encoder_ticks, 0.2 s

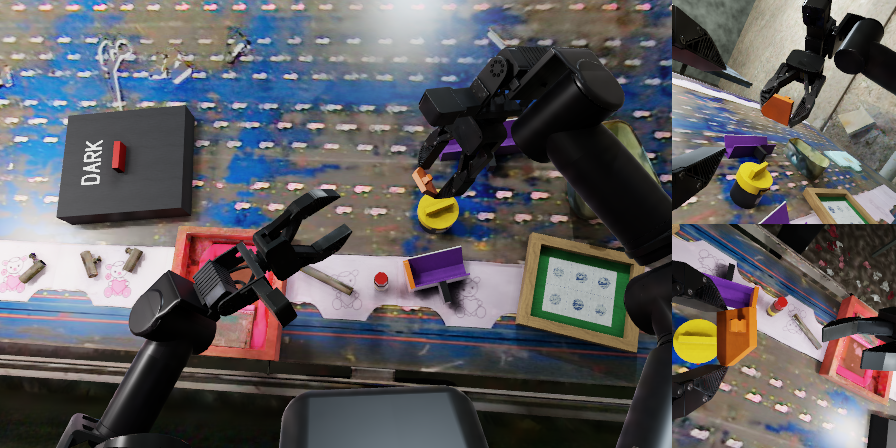R joints -70 -32 64 -75 -6 16 96, 476 -96 206, -32 39 -86, 89 43 -14, 59. L joints 11 37 -10 -115 -28 -24 -20, 416 60 215, 60 -79 -12, -45 -20 -87, 82. Camera 153 -3 1015, 28 9 -95, 4 -100 -8
1253,1680,2772,1190,1976,2225,3145,59,2171,2470,1929,741,1729,1769,1819,82

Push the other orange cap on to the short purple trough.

1279,1712,2753,1214,1874,2360,3104,19,2171,2469,1929,741,1729,1769,1818,82
